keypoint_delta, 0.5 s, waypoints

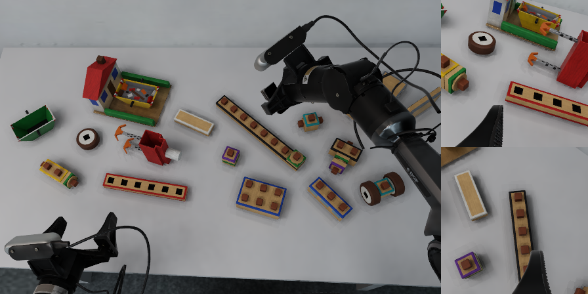R 73 634 415, -37 78 51, 77 -5 64, 50. L -289 705 176, 10 39 92, 97 -23 -1, 100. Camera 849, -5 91 41, 100 6 0

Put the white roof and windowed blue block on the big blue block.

R363626558508518432466522456 L500500500
